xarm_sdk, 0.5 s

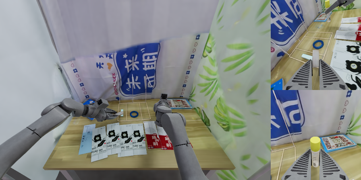R 689 -175 114, 84 -21 -50, -24 -97 0, 26. L 610 164 80, 52 -55 -65, -84 -48 -26, 23. Base. Camera 48 23 650, 84 0 -54, 0 -100 0
right.set_servo_cartesian([688.6, -174.5, 113.6, 179.9, -60.2, -13.8])
right.set_gripper_position(181)
left.set_servo_cartesian([610.3, 164.2, 80.3, -158.3, -45.5, -76.0])
left.set_gripper_position(160)
base.move(0.0, 0.0, 0.0)

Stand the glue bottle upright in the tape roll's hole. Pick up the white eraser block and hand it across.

right.set_servo_cartesian([683.0, -34.3, 109.5, 179.9, -59.7, 9.6])
right.set_gripper_position(101)
left.set_servo_cartesian([566.1, 148.9, 96.7, -141.9, -40.4, -105.5])
left.set_gripper_position(86)
base.move(-0.1, 0.0, 0.0)
